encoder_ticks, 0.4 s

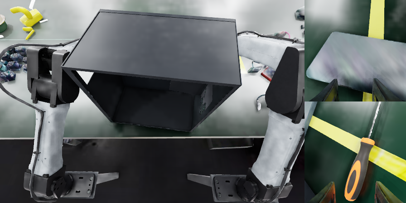R joints 7 131 100 -43 -35 -9, 480 -154 47, 17 60 -78, 41 -76 -50, 45. L joints -12 147 121 -41 40 62, 533 84 27, 16 -69 -70, -99 -15 -8, 39. Camera 54 6 554, 45 1 -89, 2 -100 0
2125,3533,3188,1564,1647,1947,45,1906,3718,3430,1582,2506,2755,39

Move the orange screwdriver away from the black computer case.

2146,3560,3172,1609,1658,1970,44,1901,3704,3317,1687,2529,2636,40
